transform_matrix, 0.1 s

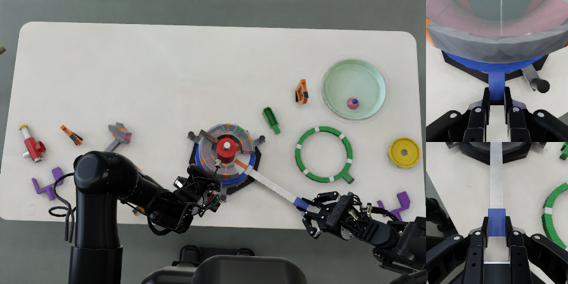R 254 -212 68, 34 57 -75, 86 -51 0, 24. L 285 64 69, 29 -18 -94, -51 -86 0, 18. Camera 140 29 1358, 21 1 -98, 5 -100 0
right matrix: 0.380 0.860 0.340 0.254 0.643 -0.511 0.571 -0.212 0.665 0.002 -0.747 0.068; gripper: 0.024
left matrix: 0.810 -0.508 0.294 0.285 -0.476 -0.862 -0.176 0.064 0.343 0.003 -0.939 0.069; gripper: 0.018

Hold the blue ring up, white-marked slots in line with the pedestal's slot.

right matrix: 0.379 0.861 0.340 0.258 0.641 -0.509 0.574 -0.205 0.667 0.001 -0.745 0.069; gripper: 0.000
left matrix: 0.810 -0.508 0.292 0.285 -0.477 -0.861 -0.176 0.064 0.341 0.003 -0.940 0.069; gripper: 0.000
